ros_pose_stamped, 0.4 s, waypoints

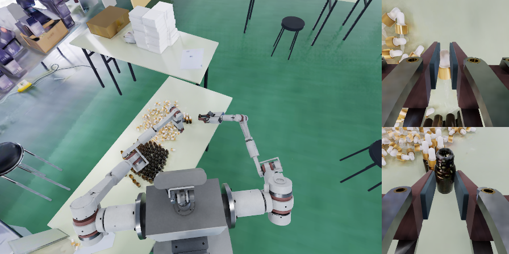R 704 -165 99, 50 65 -58, 79 -61 0, 22. L 615 -1 89, 11 -10 -99, -81 -59 -3, 11. Camera -156 -25 1334, 54 -4 -84, -11 -99 -2
right_pose: {position: {x: 0.7038, y: -0.1653, z: 0.0991}, orientation: {x: -0.796, y: -0.392, z: -0.413, w: 0.205}}
right_gripper: {position: 0.0216}
left_pose: {position: {x: 0.6151, y: -0.0008, z: 0.0892}, orientation: {x: 0.889, y: -0.451, z: 0.074, w: 0.020}}
left_gripper: {position: 0.0110}

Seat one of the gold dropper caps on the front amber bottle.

right_pose: {position: {x: 0.7038, y: -0.1654, z: 0.0991}, orientation: {x: -0.796, y: -0.392, z: -0.413, w: 0.205}}
right_gripper: {position: 0.0141}
left_pose: {position: {x: 0.6414, y: -0.0456, z: 0.1230}, orientation: {x: 0.876, y: -0.388, z: 0.279, w: 0.072}}
left_gripper: {position: 0.0043}
